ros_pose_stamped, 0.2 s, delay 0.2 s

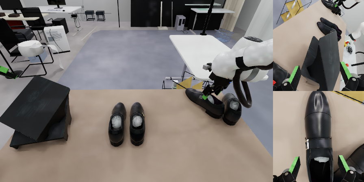R 582 -406 85, 18 7 -98, 38 -93 0, 87. L 580 598 240, -6 -89 -46, -60 -34 72, 88. Camera -5 26 597, 78 -2 -62, -3 -100 1
right_pose: {position: {x: 0.5816, y: -0.4065, z: 0.0855}, orientation: {x: -0.977, y: -0.191, z: -0.094, w: 0.019}}
right_gripper: {position: 0.0867}
left_pose: {position: {x: 0.5797, y: 0.5982, z: 0.2400}, orientation: {x: 0.805, y: -0.288, z: 0.142, w: 0.499}}
left_gripper: {position: 0.0876}

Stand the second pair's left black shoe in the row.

right_pose: {position: {x: 0.5909, y: -0.4031, z: 0.0453}, orientation: {x: -0.976, y: -0.192, z: -0.098, w: 0.021}}
right_gripper: {position: 0.0876}
left_pose: {position: {x: 0.5795, y: 0.5984, z: 0.2398}, orientation: {x: 0.805, y: -0.288, z: 0.142, w: 0.499}}
left_gripper: {position: 0.0875}
